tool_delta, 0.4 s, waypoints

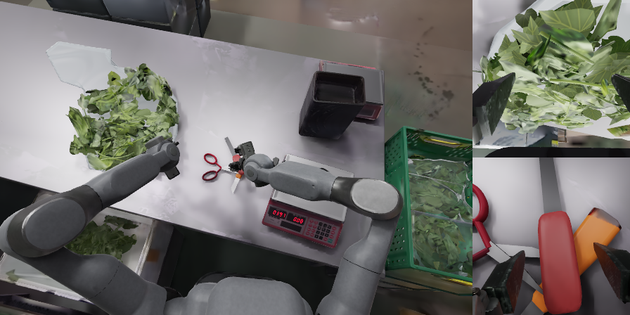R 15 1025 475, -20 86 47, 92 1 38, 67. L -327 915 485, -36 79 50, -82 0 -58, 88. Camera 1076, 0 90 44, 100 0 0

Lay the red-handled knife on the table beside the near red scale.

R497499511500500500499 L501501500500500500501
